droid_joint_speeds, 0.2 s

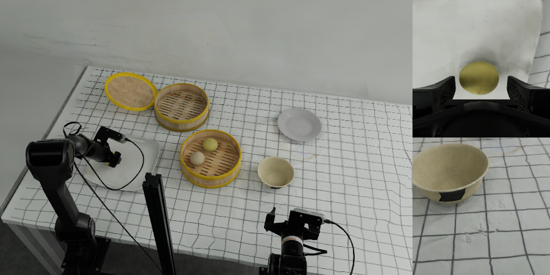R joints 1 1 2 -6 27 9, 168 -306 120, 90 -3 -43, -3 -100 -1, 100. L joints 13 93 -37 -51 15 76, 332 337 38, 49 -7 -87, 25 97 6, 72. Camera -411 -153 1137, 63 11 -77, 18 -98 0

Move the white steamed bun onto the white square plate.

[0.00, 0.00, 0.00, 0.00, 0.00, 0.00, 0.00, -0.28, -0.05, -0.42, 0.67, 0.49, -0.56, 0.28]
